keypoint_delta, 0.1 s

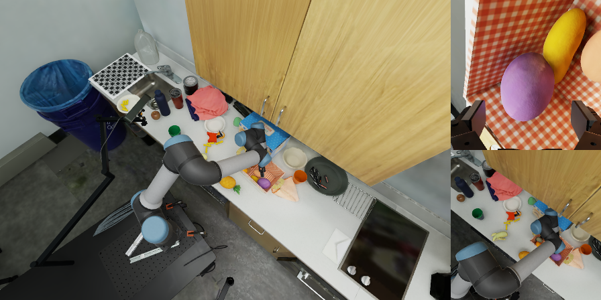R 229 1172 447, 16 67 -72, 26 67 69, 70. Camera 1272, 0 89 46, 100 0 0

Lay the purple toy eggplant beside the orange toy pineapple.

R501506492502504503502496497
